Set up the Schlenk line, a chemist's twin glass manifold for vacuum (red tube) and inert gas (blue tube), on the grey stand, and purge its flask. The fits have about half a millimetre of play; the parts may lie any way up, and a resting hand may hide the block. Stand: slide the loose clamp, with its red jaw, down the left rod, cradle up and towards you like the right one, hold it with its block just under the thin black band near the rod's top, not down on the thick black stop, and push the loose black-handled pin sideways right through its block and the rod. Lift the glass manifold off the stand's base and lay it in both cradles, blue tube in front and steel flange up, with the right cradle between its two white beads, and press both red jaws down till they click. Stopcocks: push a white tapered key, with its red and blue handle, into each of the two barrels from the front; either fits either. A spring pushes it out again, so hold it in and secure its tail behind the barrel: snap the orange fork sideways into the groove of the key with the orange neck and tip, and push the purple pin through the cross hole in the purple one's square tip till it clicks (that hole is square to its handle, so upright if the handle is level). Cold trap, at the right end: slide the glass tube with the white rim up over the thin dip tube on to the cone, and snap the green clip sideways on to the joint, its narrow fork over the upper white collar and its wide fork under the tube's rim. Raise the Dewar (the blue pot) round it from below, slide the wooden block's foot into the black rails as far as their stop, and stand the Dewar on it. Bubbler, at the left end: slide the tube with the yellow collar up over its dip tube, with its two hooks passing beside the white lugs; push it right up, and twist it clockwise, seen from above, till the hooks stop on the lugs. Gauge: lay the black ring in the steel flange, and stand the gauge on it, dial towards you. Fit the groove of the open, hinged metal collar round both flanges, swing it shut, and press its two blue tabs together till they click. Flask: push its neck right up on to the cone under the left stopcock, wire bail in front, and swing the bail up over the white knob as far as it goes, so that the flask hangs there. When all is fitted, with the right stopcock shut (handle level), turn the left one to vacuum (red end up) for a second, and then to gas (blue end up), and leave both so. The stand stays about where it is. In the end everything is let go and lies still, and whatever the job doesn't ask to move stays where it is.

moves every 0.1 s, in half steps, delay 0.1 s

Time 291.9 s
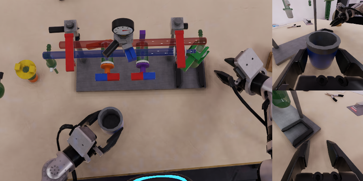C573 R554722332439554558568500573039e573688262 L489715296575516564564502424058e444701222

L508542499496520500490
L500544504498508500490
L496532504
L495516508
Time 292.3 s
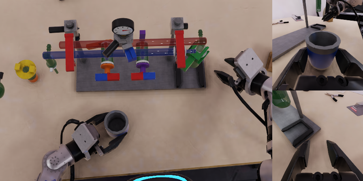C573 R554722332439554558568500573039e573688262 L490722295581517556557499418058e445702226

L496504506
L497500508
L497500508
L497500508
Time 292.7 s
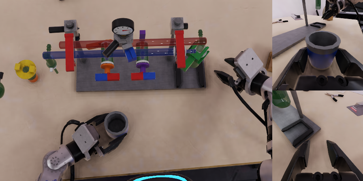C573 R554722332439554558568500573039e573688262 L490724295581517556557500418058e445703227

L496498506
L496498506
L496498506
L496500506
L496500506
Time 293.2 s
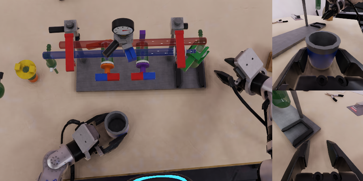C573 R554722332439554558568500573039e573688262 L490724295581517556556500417058e445703227

L498500504
hold
hold
L500500502500498500514
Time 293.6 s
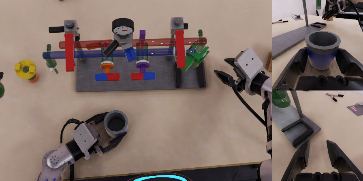C573 R554722332439554558568500573039e573688262 L490724296581517556557500418058e445703227

L500500500500498500514
L500500500502500500512
hold
hold
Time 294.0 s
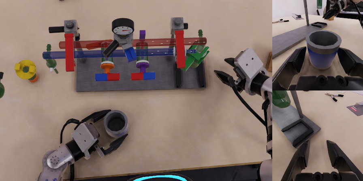C573 R554722332439554558568500573039e573688262 L490724296581517557558501418071e445703227

hold
hold
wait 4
R528492502500510500521 L487488491
R554482506500520500521 L474476480
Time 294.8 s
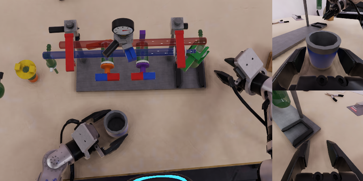C573 R554722332439554558569499573044e574688261 L489724296581517557557501418071e445703226

R584472509500536502510 L456460470500496498500
R593466511502542502500 L448450468502492496500
R605464512504552504500 L429438482506468494500
R611462515504560504500 L412426499509446493500
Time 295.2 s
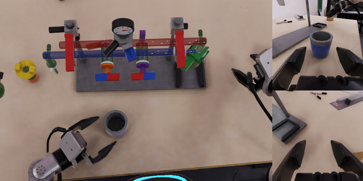C573 R569718334453554570583499556059e577686259 L481719290578518560561501421071e441698219

R601468512504562504500 L400422518511434493500
R587472511504562504500 L397422528510434495500
R572480508504562504500 L391424529508430495500
R566482505504566502500 L386424525504428494500
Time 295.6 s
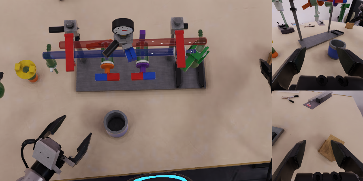C573 R586714336482553583598499522059e579685256 L464708292550512585586501449071e440692209

R546490504504564502500 L390428521502430496500
R530496500502562502500 L396436516498434498500
R516500499502550502500 L418452518494444500500
R510502497502542500500 L434464519492454499500
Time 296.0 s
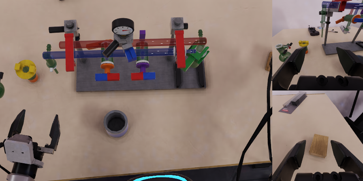C573 R594714337514552584599500484059e577689255 L446696296512511599599500488071e439689206

R504498500504530500500 L456478523494468502500
R500496500502522500500 L466490521494478502500
R500494502502512498500 L481498515494488502500
R498494502 L488506505494494500500
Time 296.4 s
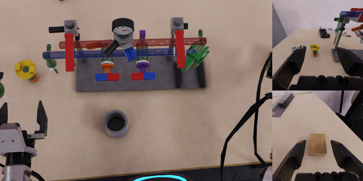C573 R595715336529552581594500466059e574692256 L439691301494512599600500506071e436688210

R498496502 L492508499
R496494502 L492504497
R496496502 L494502498
R498496502 L494502498
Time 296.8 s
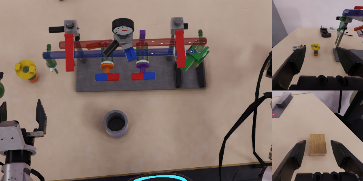C573 R595714336530551580594499465059e574693257 L439692301493514599600500507071e436688211

L494500500
L496500500
hold
hold
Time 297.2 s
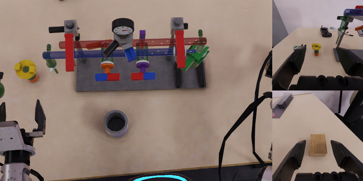C573 R595714336530551581594500465059e573693257 L438692301492514599600500508071e436688211

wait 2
R502518504
R501532508
R503538508
R504526504
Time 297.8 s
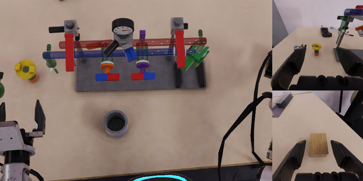C573 R595717337530551581594500465059e573693257 L438692301492515599600500508071e436687211

R504520504
R502520506
R502522504
R502520504
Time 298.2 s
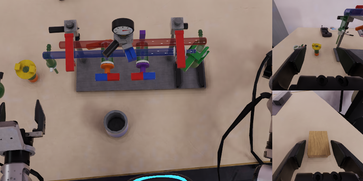C573 R595721338530551581594500465059e572694258 L438692301492515599600500508071e436687211

R500516504
R500516504
R500518502
R500516502
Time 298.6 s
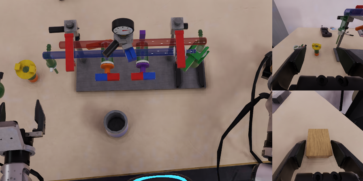C573 R596724339530551581593500464059e571694259 L438692301492515599600500508071e436687211

R498510502
R498504502
hold
hold
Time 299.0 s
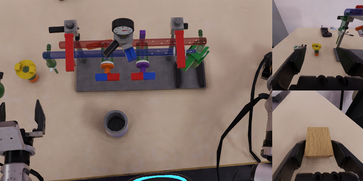C573 R596725339531551580593500465059e570694259 L438692301492515599600500508071e436687211

R498504502498496498500
R498504502
hold
hold
hold
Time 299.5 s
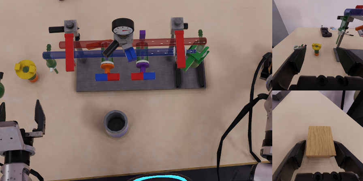C573 R595725339530551581594499466059e570694259 L438692301492515599600500508071e436687211

hold
R500498500498500498460
R500498500500500498460
R500500500500498500460
R500500500500498500460
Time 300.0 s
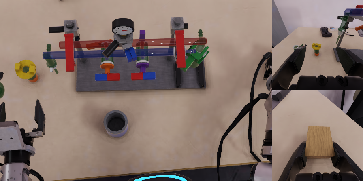C573 R595725339530551581594499466044e570694259 L438692301492515599600500508071e436687211

R500500500500500500460
R502500498500502500460
hold
hold
